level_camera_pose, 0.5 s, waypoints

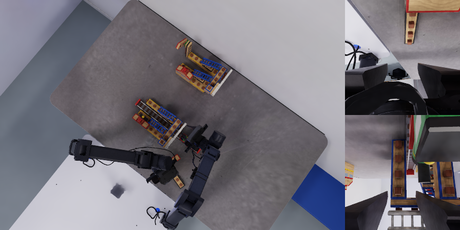R 56 1404 107, -66 50 55, -64 0 -77, 45. L -33 1387 -124, 39 78 -50, 81 -3 58, 48. Camera 1526, -1 99 13, 100 1 0
R514851277434550555436500423045 L492847219539578450581497558048

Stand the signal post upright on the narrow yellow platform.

R514851277433550555436499423045 L500867217530586459581500558049
